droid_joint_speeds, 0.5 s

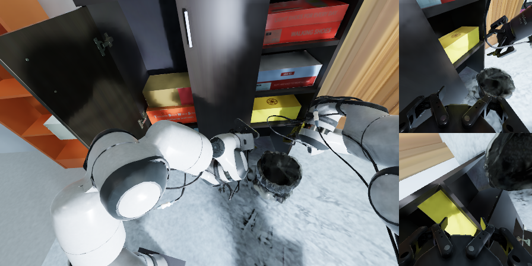R joints -12 25 19 -110 105 165 11, 743 -236 527, 71 38 -59, -70 45 -56, 89. L joints -12 22 -27 -127 -46 204 57, 626 -28 546, 70 -31 -64, -54 -81 -20, 89. Camera 48 2 1218, 64 25 -73, 24 -96 -12

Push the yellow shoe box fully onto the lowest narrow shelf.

[-0.02, -0.07, 0.00, -0.09, 0.07, -0.03, -0.06, 0.00, -0.01, 0.00, 0.01, 0.01, 0.00, -0.01, 0.00, 0.00]
